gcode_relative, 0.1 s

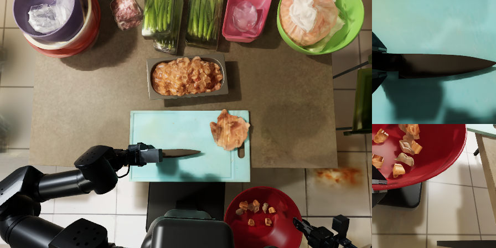R -11 -458 22, 29 44 -85, 14 -90 -42, 5. L 237 164 37, 4 -38 -93, -100 -9 -1, 27. Camera 294 16 930, 8 1 -100, 6 -100 -1

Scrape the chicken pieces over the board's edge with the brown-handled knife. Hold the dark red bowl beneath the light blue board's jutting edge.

T1 G91 G1 X7.5 Y-6.7 Z9.5 A-0.3 B-0.2 C-0.9 S0.0
T2 G91 G1 X0.9 Y0.2 Z-2.9 A0.0 B0.0 C0.0 S0.0
